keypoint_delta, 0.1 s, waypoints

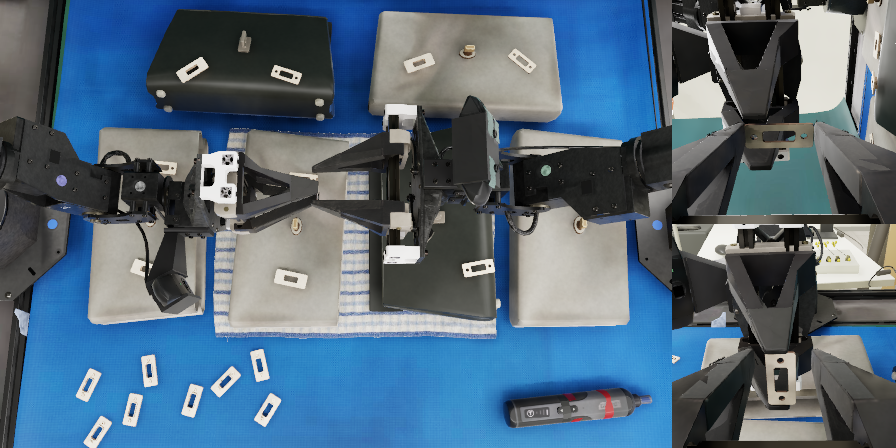R -17 562 160, -100 0 1, 1 0 100, 30. L -34 578 153, 100 2 -1, -2 100 1, 36. Camera 778, -1 98 21, 100 1 0

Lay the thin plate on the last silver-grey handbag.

R500507499499507495500506504 L500498501500491498500512498
